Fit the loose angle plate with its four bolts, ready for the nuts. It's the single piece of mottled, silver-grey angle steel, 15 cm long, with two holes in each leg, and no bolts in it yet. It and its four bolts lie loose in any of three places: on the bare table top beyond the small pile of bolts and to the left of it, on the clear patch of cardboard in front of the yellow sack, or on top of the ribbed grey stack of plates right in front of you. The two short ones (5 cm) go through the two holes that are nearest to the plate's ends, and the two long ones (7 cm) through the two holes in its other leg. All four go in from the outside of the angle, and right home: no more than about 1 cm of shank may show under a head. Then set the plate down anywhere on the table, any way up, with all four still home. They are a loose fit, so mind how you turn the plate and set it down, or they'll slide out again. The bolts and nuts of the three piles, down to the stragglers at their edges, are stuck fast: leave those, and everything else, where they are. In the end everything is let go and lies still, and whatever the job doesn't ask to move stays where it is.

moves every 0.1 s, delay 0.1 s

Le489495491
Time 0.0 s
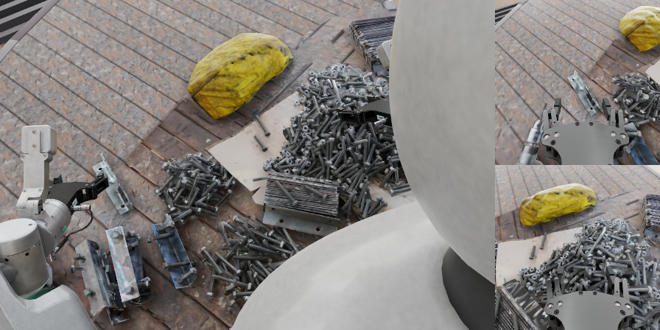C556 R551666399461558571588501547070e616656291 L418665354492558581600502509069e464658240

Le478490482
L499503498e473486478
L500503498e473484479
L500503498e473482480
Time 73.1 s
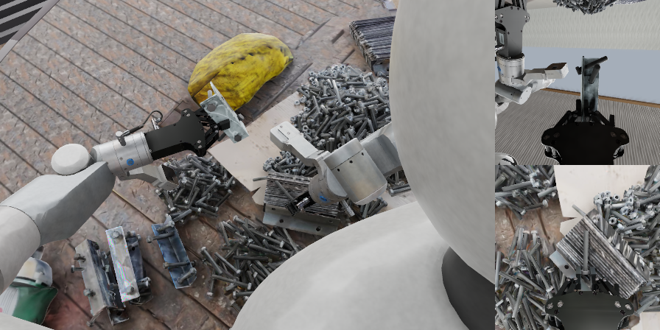C556 R520690353478593530580500559014e603597360 L488642369593496538462498593002e418605276

R500500500500500500487 L494500493483498492497
R500495500500500500487 L493500492484498492497
R501490500500500500487 L493500491484499492497
R497485502502492499490 L493501491484499491497
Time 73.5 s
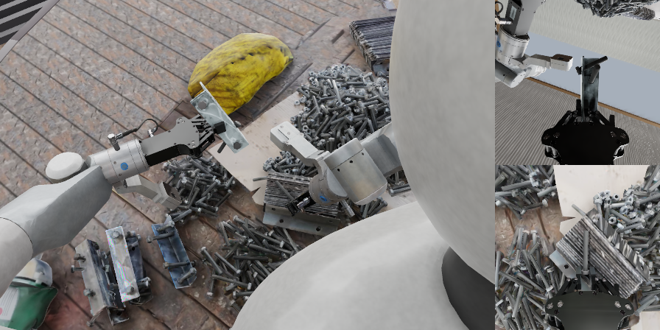C556 R520690353478593530581500559014e603596360 L486641366591494541462525589002e416604272

R495483505504485497490 L493500491484499491497
R490480509505482497490 L494501491483499492497
R486478511505481497490e497485501 L494500492483499492497
R484477515505482497490e497487501 L493499492484498492497
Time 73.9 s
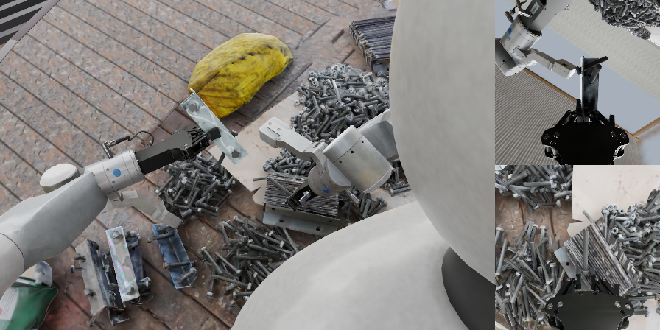C556 R518684354476592529566494575014e603590360 L484641363589492544466551579002e415604268

R482477515504483497490 L493499492484498492497
R482478516505482497490 L493499492484499492497
R482477517505482498490 L493499492484499492497e497501485
R484478516505482497490 L495499495491499495497e498503489
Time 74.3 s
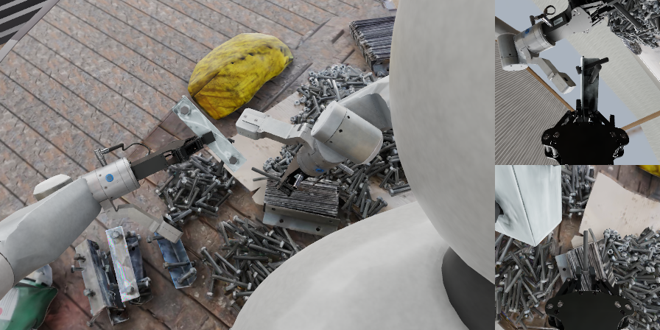C556 R512677359473592527546487588014e601585360 L482641361588492547471570565002e414602264

R484478517505482497490 L498499498498499498497
R483478516505482497490e495491500
R484477517505483497490e494490499
R484478516504483498490
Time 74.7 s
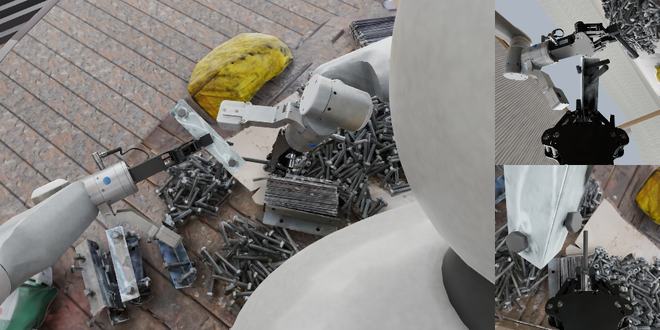C556 R505668365470592525517479596014e598580360 L481641359587492549474576559002e413603262

R485478517505483497490
R487478517505483497490
R487478516505482497490e486465493
R488478518505482497490e484462491
